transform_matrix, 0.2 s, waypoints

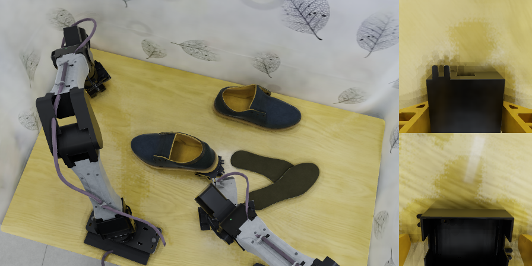R 131 -19 16, 19 8 -98, 44 -90 1, 92. L 366 483 15, 10 17 -98, 83 -55 -1, 52. Camera 29 23 1051, 27 9 -96, 32 -95 0
right matrix: 0.877 0.442 0.189 0.131 0.435 -0.897 0.080 -0.019 0.205 0.012 -0.979 0.016; gripper: 0.092
left matrix: 0.545 0.832 0.101 0.366 0.815 -0.554 0.170 0.483 0.198 -0.010 -0.980 0.015; gripper: 0.052

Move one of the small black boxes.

right matrix: 0.877 0.442 0.188 0.132 0.435 -0.897 0.080 -0.019 0.204 0.011 -0.979 0.016; gripper: 0.093
left matrix: 0.545 0.833 0.101 0.366 0.815 -0.554 0.170 0.483 0.198 -0.010 -0.980 0.015; gripper: 0.012
